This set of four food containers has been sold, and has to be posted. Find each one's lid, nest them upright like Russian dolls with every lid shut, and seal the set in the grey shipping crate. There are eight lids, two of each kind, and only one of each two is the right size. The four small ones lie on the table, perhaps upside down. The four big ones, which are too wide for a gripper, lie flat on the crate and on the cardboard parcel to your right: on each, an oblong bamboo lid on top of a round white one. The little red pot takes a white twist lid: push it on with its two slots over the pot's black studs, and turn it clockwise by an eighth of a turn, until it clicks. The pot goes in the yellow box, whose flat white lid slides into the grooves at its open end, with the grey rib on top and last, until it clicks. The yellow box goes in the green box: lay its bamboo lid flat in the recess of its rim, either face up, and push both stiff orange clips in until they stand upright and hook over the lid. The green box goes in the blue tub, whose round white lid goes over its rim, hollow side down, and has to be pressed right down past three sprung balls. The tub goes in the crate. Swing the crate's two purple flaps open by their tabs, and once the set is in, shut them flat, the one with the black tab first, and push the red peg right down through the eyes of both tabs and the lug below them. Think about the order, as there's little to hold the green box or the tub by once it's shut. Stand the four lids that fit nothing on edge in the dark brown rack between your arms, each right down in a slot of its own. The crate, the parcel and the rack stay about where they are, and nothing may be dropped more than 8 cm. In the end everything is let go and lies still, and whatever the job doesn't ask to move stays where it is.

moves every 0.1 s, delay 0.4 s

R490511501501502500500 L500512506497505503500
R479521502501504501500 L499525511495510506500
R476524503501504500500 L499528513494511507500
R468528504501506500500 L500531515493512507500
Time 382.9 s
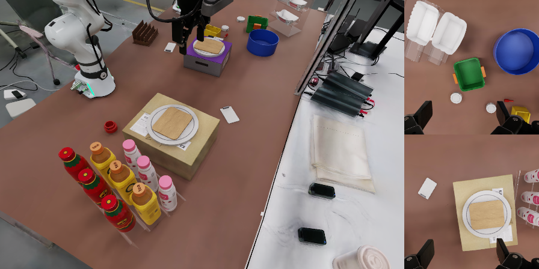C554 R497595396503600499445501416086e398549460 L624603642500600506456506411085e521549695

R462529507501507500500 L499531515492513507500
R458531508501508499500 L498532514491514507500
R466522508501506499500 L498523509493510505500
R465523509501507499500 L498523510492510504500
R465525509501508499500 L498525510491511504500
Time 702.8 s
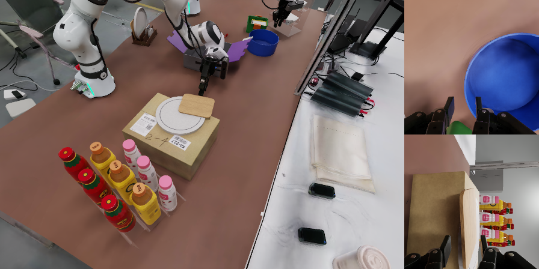C554 R507669432479518404497402482045e439575478 L635678607499600501412500452030e545573676

R499498488 L508522496
R500498489 L508520496
R500498490 L508518496
R500498491 L508517496
R501498493 L508515496
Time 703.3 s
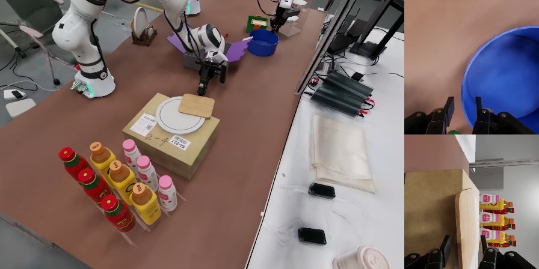C554 R505670426477518404496402482045e439575476 L634689607499600500412499452030e547576675

R501497495 L508515496
R502497497 L508515496
R502497497 L508514496
R502498498 L507512496
R502498498 L507510496
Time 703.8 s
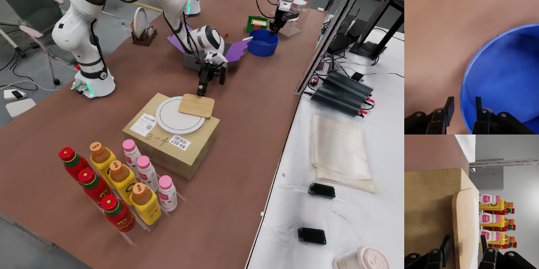C554 R505670423478518404496402482045e438574475 L634693607498600500412499452030e548577675

R501499498 L507509495
R501499499 L507508495
R501499500499499500460 L508508495500500498469
R501499501499500500460 L507507496500500498469
R500499501500500500460 L506505497501500499471
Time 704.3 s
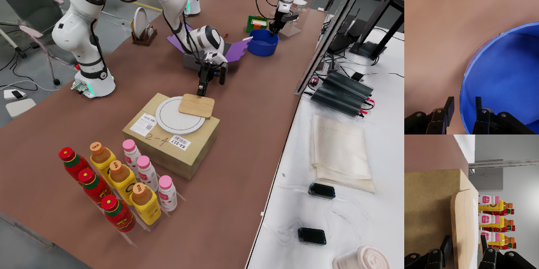C554 R505670422478518404497402482045e438574475 L634694607498600500412499452030e548578674

R500499501500500500472 L505502498501500499486
R500499501500500500487 L503501498501500499494
R500500502500500500493 L502501499501500500495
R500503502500500500493 L501501499501500500495
R500503501500500500493
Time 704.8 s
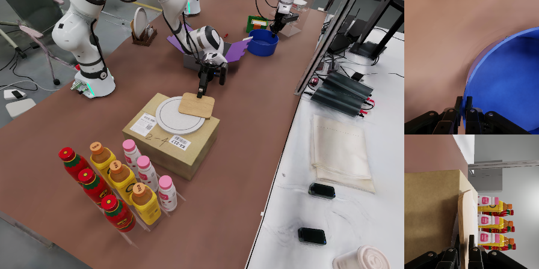C554 R505669422479517404497401483008e438574475 L636696607500600499412499452005e549579674

R500502501
R500502501 L499501502
R500502501 L498501502
R500502501 L498501502
R500502501 L498501502
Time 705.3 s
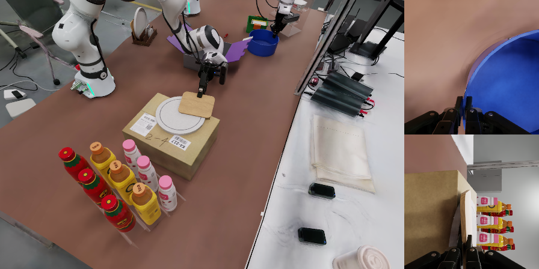C554 R505669422479517404497401483007e438574475 L636696606500600499412500452005e549580673

R500502501 L498501502
R500502501 L498501502
R500502500 L498501502
R500502500 L498501502
R500502500 L498501502
R500502500 L498501502
R500502500 L499501502
R500502500 L499501502
R500502500 L499501502
R500502500 L499501502
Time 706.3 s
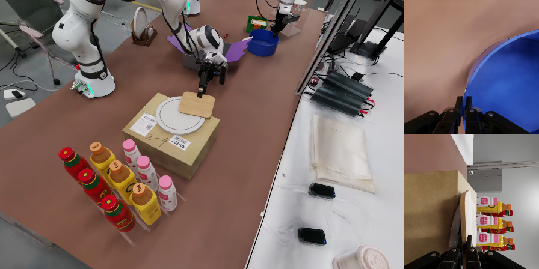C554 R505669422479517404497401483007e438573475 L636696606500600500412500452005e549580673

R500502500 L499501502
R500502500 L499501502
R500493500 L498493502
R500484500 L498485502
R501472504 L489471503
R501460508 L481458503
R502441519502501500493 L470444503
R500426528503501500493 L461432501498499497495
R492423530509502499493 L453426501497499497495
R490440522508502499493 L462440500497500497495
R483445517512502498493 L460442502497500498495
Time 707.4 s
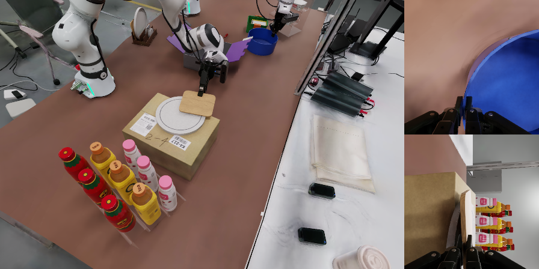C554 R506666423480517404496402483007e436572476 L634694608498600502412499452005e548578674

R480462510515501498493 L462448501496500498495
R478473508519501497493 L462448500496500498495
R479480505518500497493 L464451498496500498495
R479482504519500497493 L463449496496499499495
R479485505519500497493 L461449495495499499495
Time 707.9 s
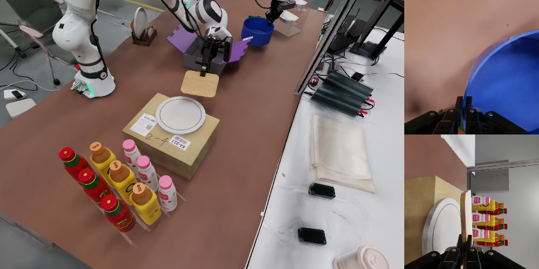C554 R507646433480530407491404472007e425561478 L621676609499600504412501452005e536563679

R481486505518500497493 L464452494495499499495
R481487505518500496493 L461452492494500499495
R481488506519499496493 L458452491494500499495
R482488505517499496493 L460456490494499499495
R481487505518499496493 L457457488494499499495
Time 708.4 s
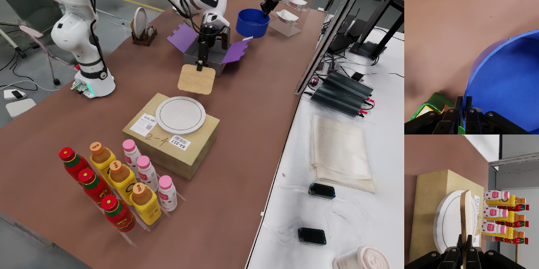C554 R504644436481550416485414452007e414554477 L611665610499600505412502452005e528556683

R481488506519499495493 L455458486494499499495
R482489505517499496493 L457461486494500499495
R481489504517499495493 L454464483494500499495
R481490505518499495493 L452467480494500499495
R482491504517499495493 L454470480494499500495
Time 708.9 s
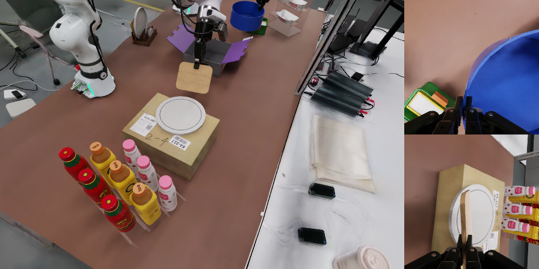C554 R501644440485570430479428433007e403549476 L599654609500600505412502452005e519550687

R482490504517499495493 L453476476494499500495
R483491504518499495493 L453481473494499500495
R484491505517498495493 L455485472494500500495
R484492504517498495493 L456491469494500500495
R484493505518498494493 L458496467493500500495
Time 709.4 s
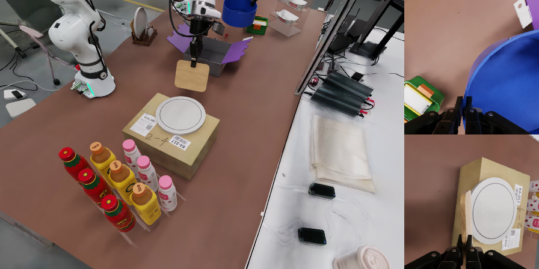C554 R498644443490585448474447419007e393546476 L585647604500600506412503452005e511547689

R484493505518498494493 L461499466493499500495
R485493504518498494493 L464505463493499499495
R485493505517498494493 L467510459492500499495
R486493505517498493493 L470513457493500499495
R487494506518499493493 L472516457493500499495
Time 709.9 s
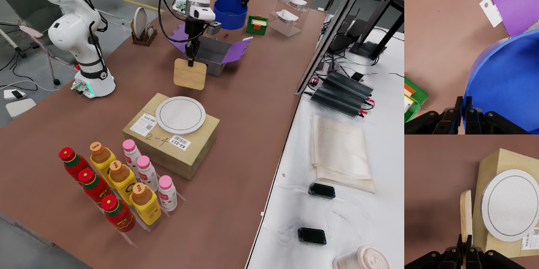C554 R495645446495596471470471409007e385544476 L569648595500600506412503452005e508546688

R487495507519499492493 L474517457494500499495
R488495506517498493493 L478514460494500499495
R488495506518498492493 L479512458494500499495
R488495508519498492493 L479511455494500498495
R490494508517498492493 L482507456493500498495
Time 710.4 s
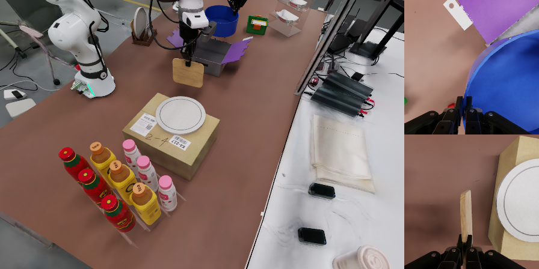C554 R492646448502600494468495406007e380544476 L556657585499600505413502451005e508548684

R490495509519498491493 L481507451493501498495
R491496511521498490493 L482507448493501499495
R492495510517498492493 L488501455494500499495
R491495509517498492493 L489500454494500499495
R493494512517497492493 L492498454494500499495
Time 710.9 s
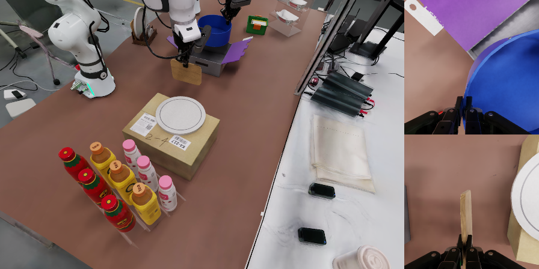C554 R490648449508599515467517407007e378543474 L548665577499600506413502451005e511551678

R494494513517497492493 L492496457494500500495
R494496513520497492493 L494493465494500500495
R495498514524497491493 L497489473494500500495
R496501513526497490493 L499486480494500499495
R497503510527497489493 L500484483494500499495
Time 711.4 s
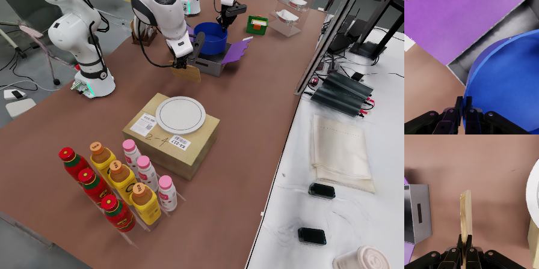C554 R488650450517592536468539414007e377544472 L543671567500600505413503451005e514556670

R499503509526498490493 L499483484495500499495
R500502508524498490493 L499484484495500499495
R502499507520498491493 L498486486495500499495
R503497505519498491493 L498490491496500500495
R504495504520498490493 L498495497
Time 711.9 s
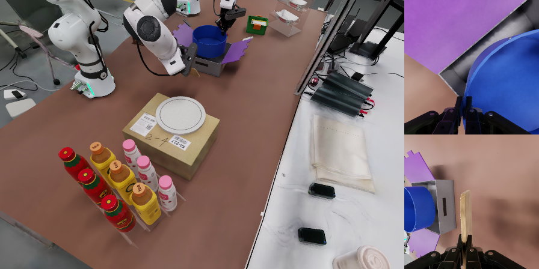C554 R485652454525576561472565430007e381544468 L542673563500600504413502451005e515559667

R505493502518498490493 L499497501
R506492499513499491493 L499498503
R507490498508499493493 L499499503
R508486499505498494493 L498500503
R508483500503498494493 L498500504
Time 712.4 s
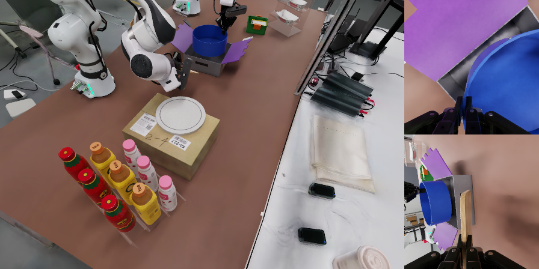C554 R483657457529556577476583449007e390546463 L542669558501600500413501451005e515558667

R507482500503498494493 L498501504
R506483501503499494493 L499500503
R505487500502499495493
R502492499501500497493
R501496500
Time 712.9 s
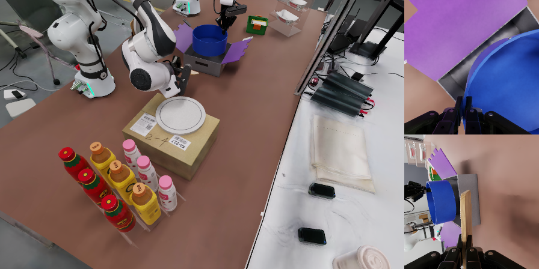C554 R483658456530550581478586455007e395547461 L542669558501600500413501451005e515558667

R500498501
R500499502
R500500502
R499500502
hold
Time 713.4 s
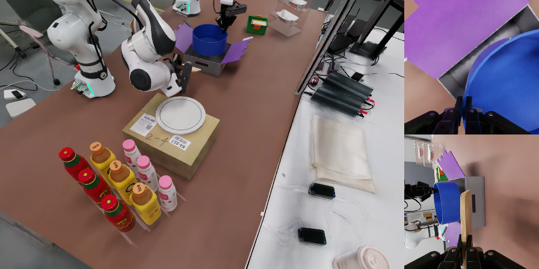C554 R485655456532547582482588456007e395547461 L542669559500600500413500450005e514558668

hold
hold
hold
hold
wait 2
L500506499
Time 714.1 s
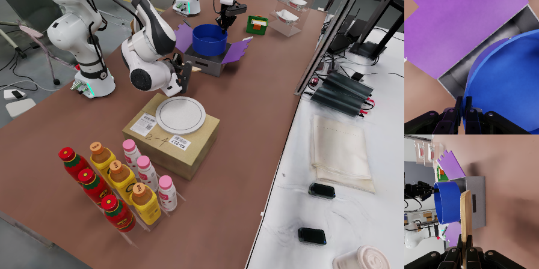C554 R485654456532547582482588456007e395547461 L542669559500600500413500451005e514558668

L501512500
L501517500
L502521500
L503524499
L505526498
L505530498
L506534498
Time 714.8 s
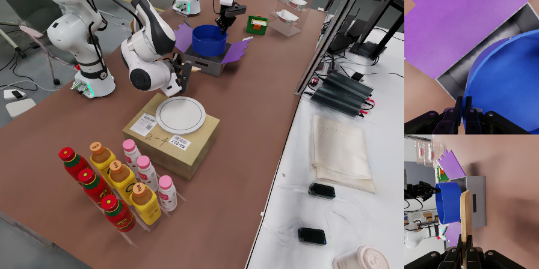C554 R485654456532547582482588456007e394547461 L542670559500600499413500451005e515558668

L506536498
L506537498
L506528497501501497495
L506525497501501497495
L506522497501501496495
